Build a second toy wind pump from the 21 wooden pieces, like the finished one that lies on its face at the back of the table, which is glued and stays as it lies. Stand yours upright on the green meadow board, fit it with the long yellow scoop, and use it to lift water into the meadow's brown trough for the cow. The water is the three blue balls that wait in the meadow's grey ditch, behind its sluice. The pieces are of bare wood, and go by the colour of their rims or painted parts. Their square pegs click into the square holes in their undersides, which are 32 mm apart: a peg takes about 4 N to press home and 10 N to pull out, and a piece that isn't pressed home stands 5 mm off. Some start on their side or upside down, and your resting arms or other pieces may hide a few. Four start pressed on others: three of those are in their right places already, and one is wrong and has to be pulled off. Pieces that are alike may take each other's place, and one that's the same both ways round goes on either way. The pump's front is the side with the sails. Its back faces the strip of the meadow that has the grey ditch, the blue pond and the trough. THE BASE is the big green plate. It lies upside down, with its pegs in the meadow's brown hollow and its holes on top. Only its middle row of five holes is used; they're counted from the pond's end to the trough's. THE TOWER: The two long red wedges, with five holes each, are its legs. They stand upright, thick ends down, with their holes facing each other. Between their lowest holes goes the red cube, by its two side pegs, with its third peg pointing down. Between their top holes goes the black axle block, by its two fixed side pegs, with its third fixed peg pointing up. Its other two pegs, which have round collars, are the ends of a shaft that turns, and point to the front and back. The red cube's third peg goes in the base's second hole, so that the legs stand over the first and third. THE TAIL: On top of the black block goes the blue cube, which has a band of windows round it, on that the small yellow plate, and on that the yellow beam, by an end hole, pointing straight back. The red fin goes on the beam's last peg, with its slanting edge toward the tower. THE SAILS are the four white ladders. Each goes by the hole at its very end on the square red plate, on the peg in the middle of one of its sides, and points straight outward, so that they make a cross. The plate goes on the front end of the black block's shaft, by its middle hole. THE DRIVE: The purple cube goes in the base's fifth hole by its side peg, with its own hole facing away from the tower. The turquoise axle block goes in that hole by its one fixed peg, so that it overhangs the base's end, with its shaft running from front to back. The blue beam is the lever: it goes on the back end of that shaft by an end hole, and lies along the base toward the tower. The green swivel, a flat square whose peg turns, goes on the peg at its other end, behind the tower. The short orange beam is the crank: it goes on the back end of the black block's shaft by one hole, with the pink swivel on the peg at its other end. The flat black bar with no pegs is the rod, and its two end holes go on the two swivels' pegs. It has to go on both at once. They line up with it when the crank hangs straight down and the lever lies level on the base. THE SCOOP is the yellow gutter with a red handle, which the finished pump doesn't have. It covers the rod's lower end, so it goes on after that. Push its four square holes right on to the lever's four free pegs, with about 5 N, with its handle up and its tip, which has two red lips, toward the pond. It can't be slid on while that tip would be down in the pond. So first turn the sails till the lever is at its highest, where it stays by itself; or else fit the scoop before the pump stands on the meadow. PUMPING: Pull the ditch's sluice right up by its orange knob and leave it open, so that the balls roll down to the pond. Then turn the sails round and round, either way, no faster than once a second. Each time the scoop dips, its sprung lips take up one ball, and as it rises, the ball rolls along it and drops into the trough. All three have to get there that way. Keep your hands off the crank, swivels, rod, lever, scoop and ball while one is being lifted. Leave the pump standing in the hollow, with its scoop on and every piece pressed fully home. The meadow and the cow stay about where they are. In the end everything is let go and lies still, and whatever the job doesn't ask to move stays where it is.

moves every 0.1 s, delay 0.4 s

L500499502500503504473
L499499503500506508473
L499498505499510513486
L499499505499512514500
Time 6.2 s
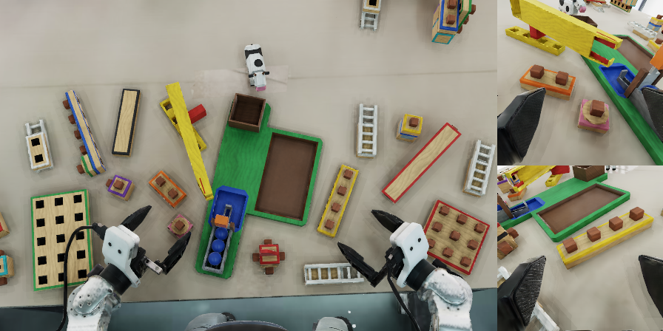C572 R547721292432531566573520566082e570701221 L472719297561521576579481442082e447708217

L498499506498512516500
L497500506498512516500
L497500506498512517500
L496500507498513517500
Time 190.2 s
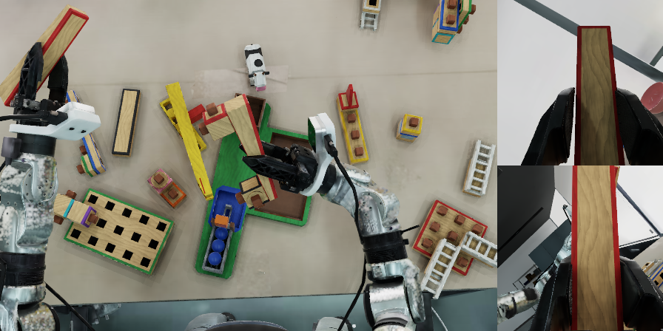C572 R504678312410459517484566573031e555699263 L440659342516476596544588515032e431682253

L523480486511507508490
L523481484511507509490
R500500500 L526481482513508510490
L522483484511506508490
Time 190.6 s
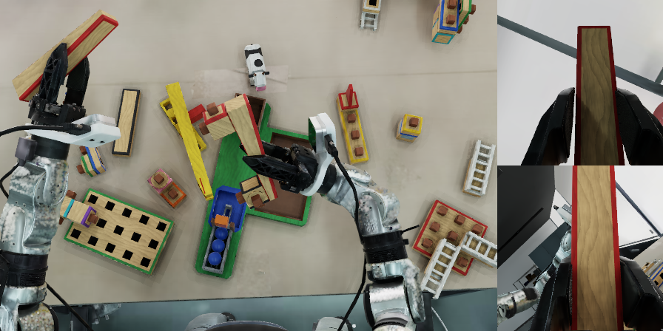C572 R504678312410459517484566573031e555699263 L448655340528470591536591519032e430681253

L523485482511507508490
L526485479512508510490
L521486481511507508490
L522488479512507509490
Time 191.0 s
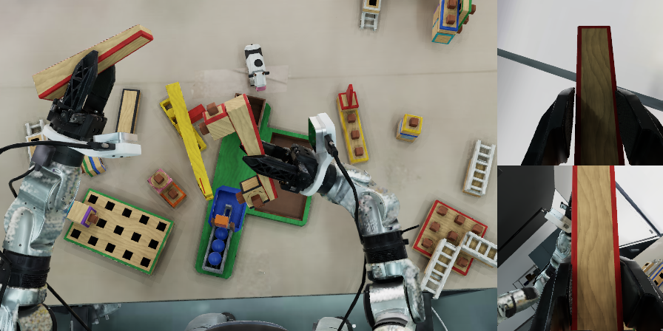C572 R504678312410459517484566573031e555699263 L460651334544465583525593527032e430680253

L525489477513508510490
L520490480511506508490
L520491479511507508490
L523492476513508510490
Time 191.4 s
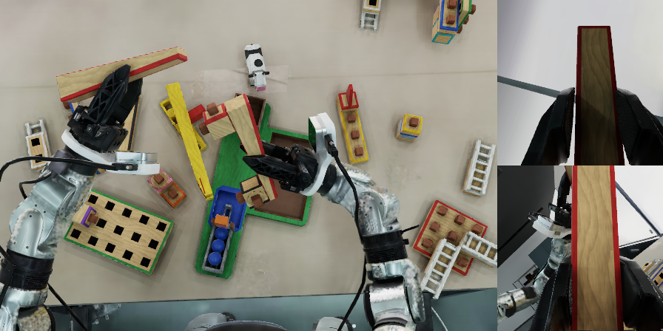C572 R504678312410459517484566573031e555699263 L470649329556463574517593534032e430679254

L518493481510506508490
L518495479511506509490
R500499501 L521497475512507510490
L516496480511506508490
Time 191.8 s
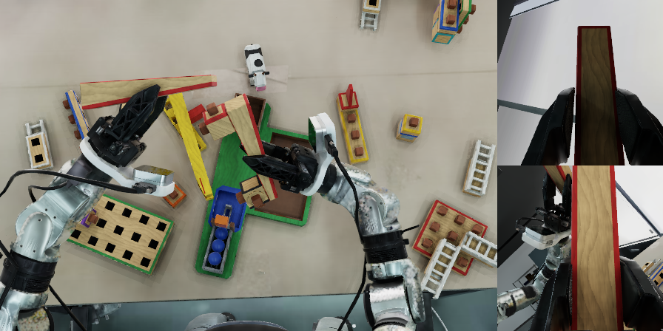C572 R504678312410459517484566573031e555699264 L479648322568463563509590543032e430679253

L516498479511507508490
L518500476512507510490
L514499480510506508490
L515502479511506509490
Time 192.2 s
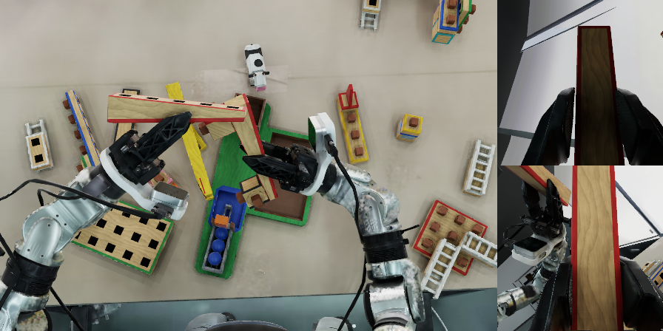C572 R504678312410459517484566573031e555699264 L488649314579468552501586552032e429678253

L517505476512507511490
L512503481510505508490
R510495495502500499490 L511505481510505508490
R519490490504500498490 L513508478512506510490
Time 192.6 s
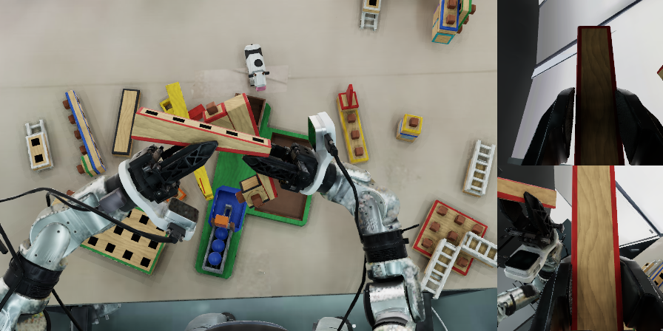C572 R504678312410459517484566573031e555698264 L495652307587474541495580560032e429677253

R528484484505499498490 L514512476513507512490
R530481481506498498490 L512511479512506512490
R530481481506497499490 L509509483511505510490
R530480480506497499490 L507509485510504509490
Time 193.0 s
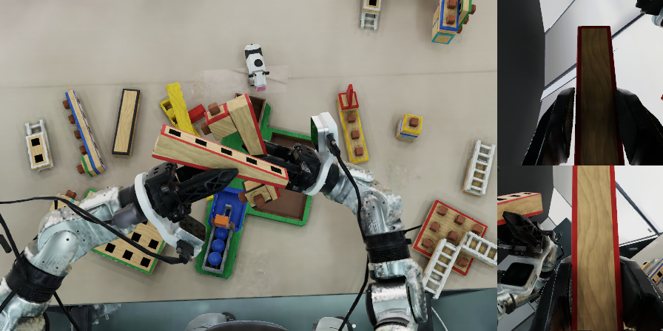C572 R506678311410461517486566574031e557698263 L501656300593482531490571569032e429676253

R531480479506498498490 L506510486509504509490
R533479478507498498490 L506510486509504509490
R523484484505498499490 L504505491507503506490
R521483483507498498490 L504506492508503506490
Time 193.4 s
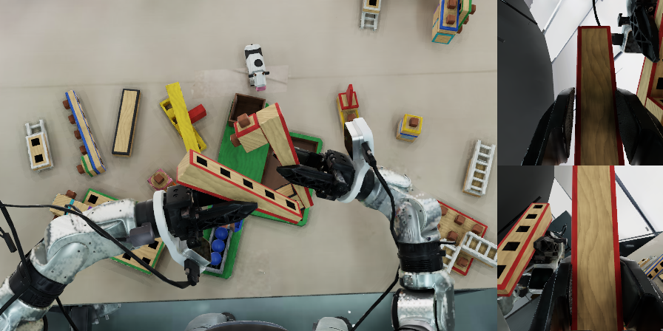C572 R517672306408464513488561578031e565695260 L506662293597495522486560579032e429676253

R523480479508498497490 L504509491508503507490
R525478477510498496490 L505511489509503508490
R518483483507498498490 L503506493507502506490
R507486484508498497490 L505505494507501506490
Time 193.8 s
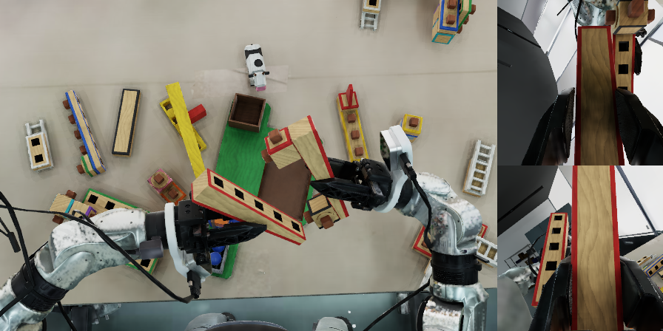C572 R526667299406467509488555582031e573691256 L508667288599505516483552584032e429675253

R499487484508498496490 L506505495507501506490
R497487484509498495490 L506506494507502506490
R498491490506499497490 L504503497505502504490
R497495493504500498490 L505498499503501502490
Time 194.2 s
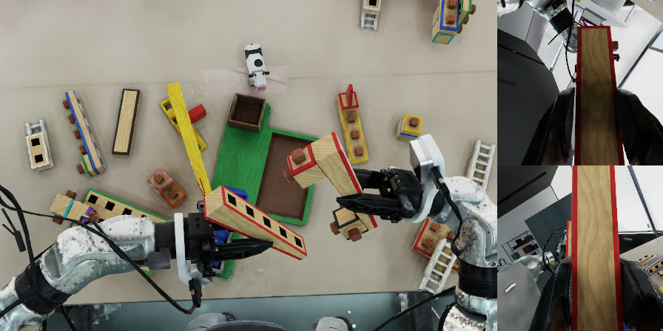C572 R533660293404472503488547587031e577686253 L510672284598515513482543589032e429674254

R495498494503500499490 L506495501
R494499495503500499490 L507494502502500499490
R495500496502501499490 L506493502
R495500497502501499490 L506492503501499499490
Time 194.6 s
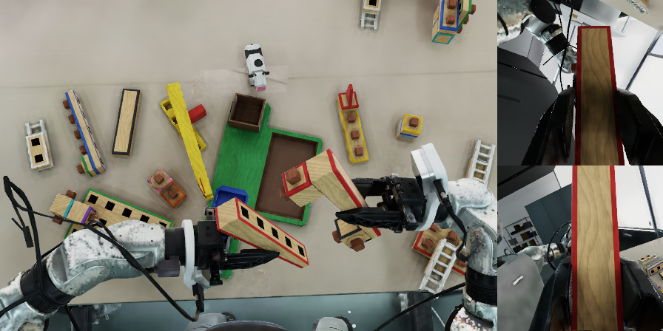C572 R531657288403477497488540591031e579684252 L512675282597522511482535592032e430674256

R495500496 L506493503501499499490
R496500497502501500490 L505493502
L503493503
L501493503
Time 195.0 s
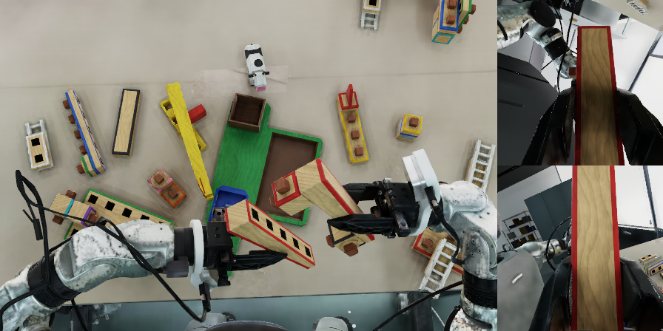C572 R529657286402479495488536592031e579684252 L514675282596525511482532593032e432674258

R502499502 L500492502
R503499502 L500492502
R502499502 L500492502
R502500502 L500493503
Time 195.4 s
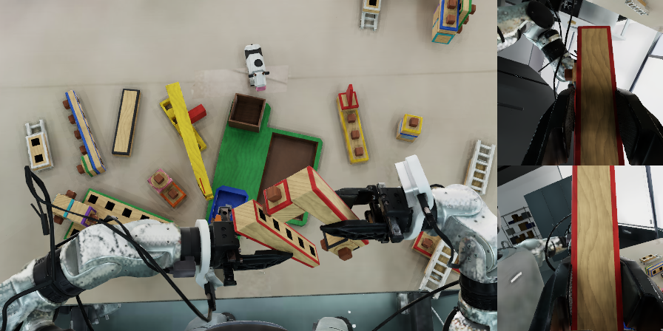C572 R527657284402481494488534593031e579685252 L516675282596526511481531593032e433674260

L500496502
L500497501
hold
hold
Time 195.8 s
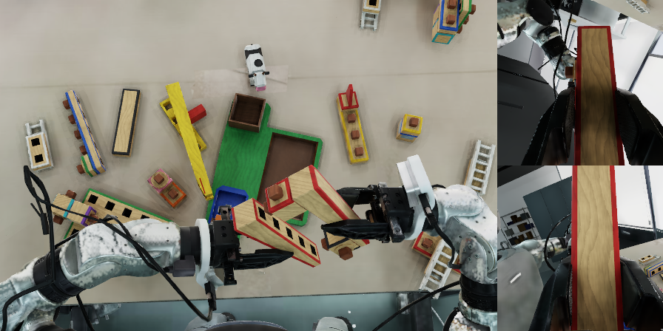C572 R527657284402480495488534593031e579685252 L516674282596525511481532593032e433674260

hold
hold
L502497499501500496490
L503493499502499491490
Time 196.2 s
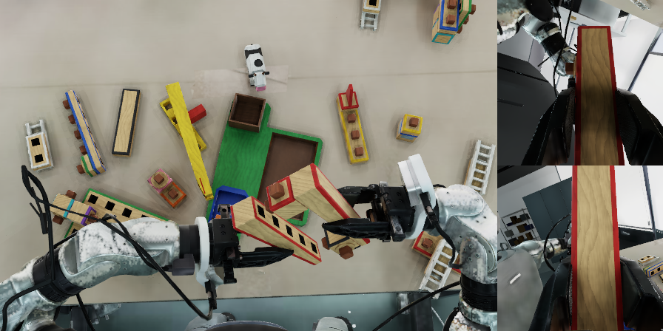C572 R527657285402480496489534593031e579685252 L516673282597524511481532593032e433674260

L504494500503499493490
L503495500504499497490
L502498500
hold
hold
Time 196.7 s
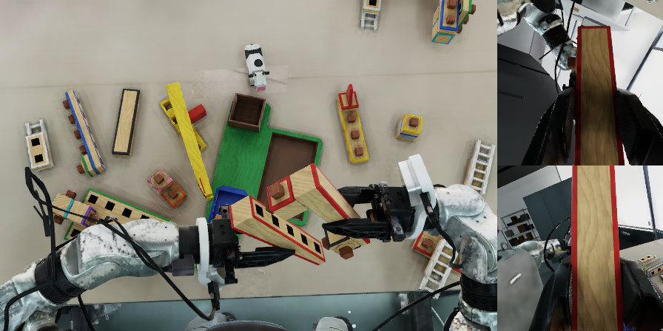C572 R527657285402479495488534593031e579685252 L517672282598518511483534592032e433676260

hold
R499501500 L501500500
R499503500500501501490 L502500500
R499502500 L503499501
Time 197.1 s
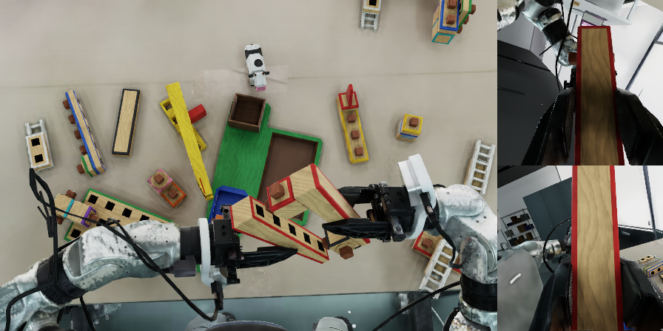C572 R527657285402480496489534593031e579685252 L517671282598515512483533593032e433676260

L503499501
L503498501
L503498502
L503497502500499498490
L503496502
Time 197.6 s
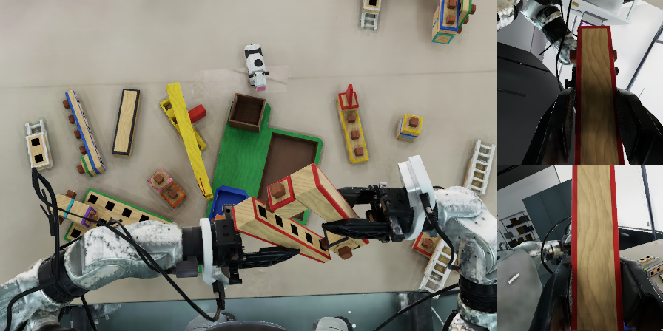C572 R528657285402479497489535593031e578686251 L518670282598516513483531594032e434676261

L502495502501499497490
R499501498 L502495502501499497490
L501494502500500497490
L501494502
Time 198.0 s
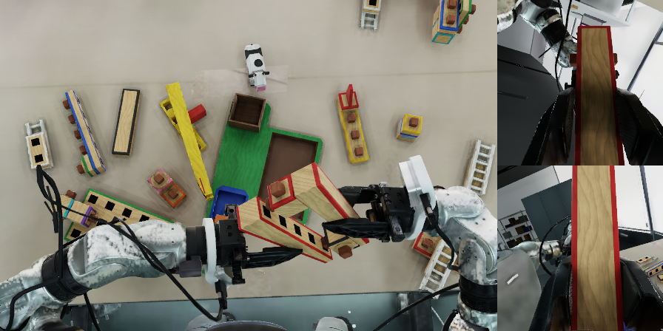C572 R528657285402479497490534593031e578686251 L519671282598517513483531594032e434676262

L501494501
L501494502
L501494502
L501494502
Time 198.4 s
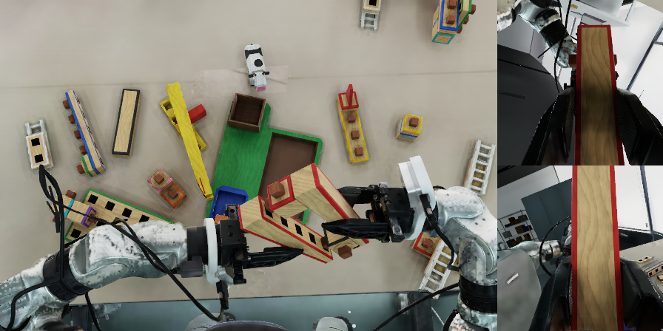C572 R527657285402479497490534594031e578686251 L519671282598517513483531594031e434677262

L501494502
L501494502
L500497501501499498490
R500501500499499499490 L498499500501500499490
L497502499501500500490
L497502500
L497499500500499498490
L495497500500499496490
L496498500500499496490
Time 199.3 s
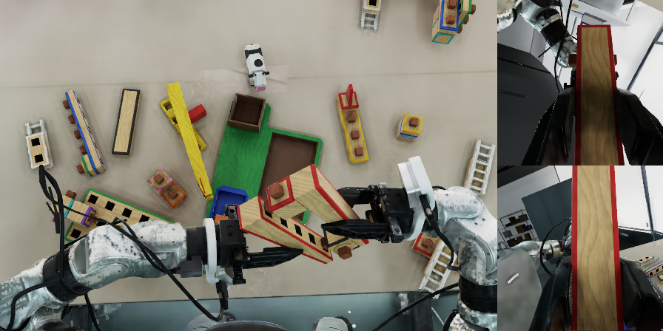C572 R527657284402479496489534593031e578686251 L519671282598516512483531594031e434677261

L498499500
hold
hold
hold
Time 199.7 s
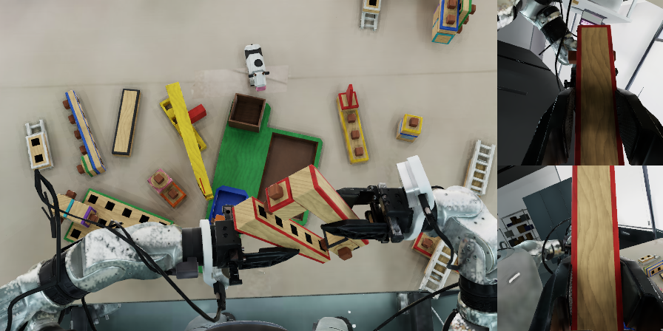C572 R527657285402480496489535593031e578686251 L518671282598513513483532593031e433677260

hold
L500502500500501501490
L499504500
L499504500
L500503501
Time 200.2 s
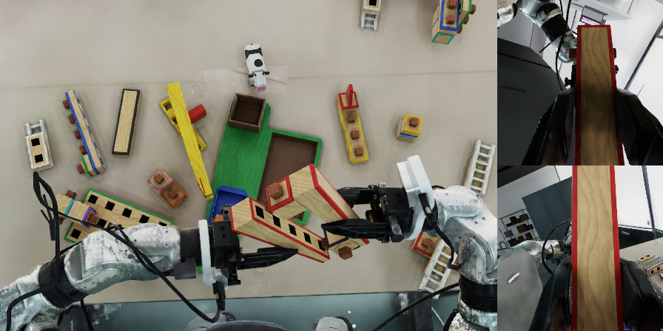C572 R527657285402480496489535593031e579686251 L517670282598512514483531593031e433678259

L500502501
hold
hold
hold
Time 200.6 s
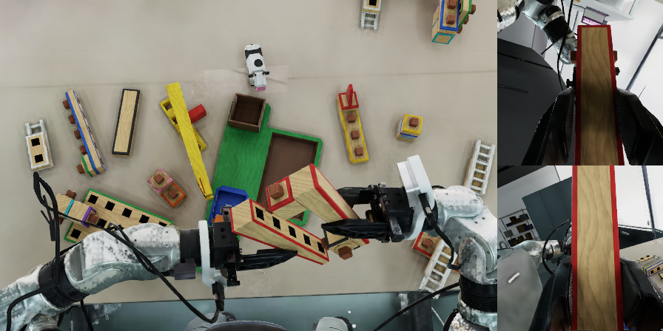C572 R527657285402480496489535593031e579686251 L517671282598512513484531594031e433678259

L501501502
L501500503500501500490
L502498502
L502497502
R499500499 L502498502
L501499504
L500500504
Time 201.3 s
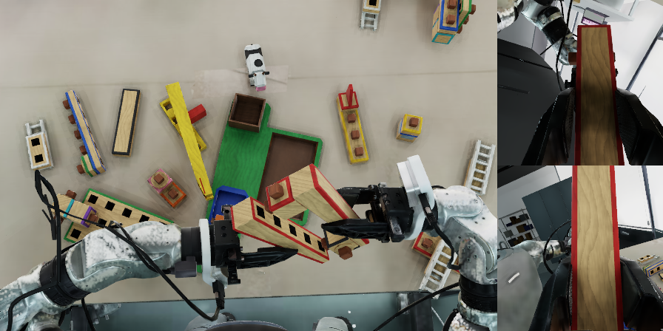C572 R527657285402480496489535593031e579686251 L518671283598513512484531594031e433678260

R499501499499499500490 L500499503500500499490
L499497501
L499494500
L499493499
